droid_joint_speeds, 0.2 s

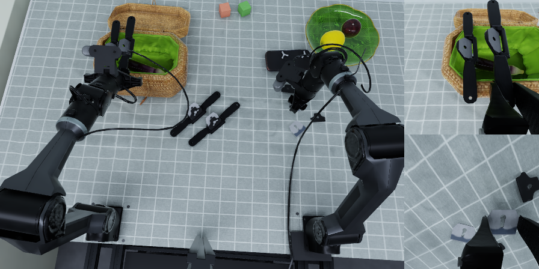R joints 6 116 -81 0 60 -53, 384 -247 44, 2 0 -100, 86 -51 1, 44. L joints -5 81 -50 12 19 -16, 389 274 162, 69 -1 -72, -2 -100 -1, 24. Camera -4 32 878, 30 1 -95, 5 -100 0

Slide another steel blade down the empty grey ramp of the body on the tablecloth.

[0.00, 0.00, 0.00, -0.02, 0.01, -0.01, 0.61, -0.29, -0.19, 0.27, -0.07, -0.10, 0.11, 1.00]
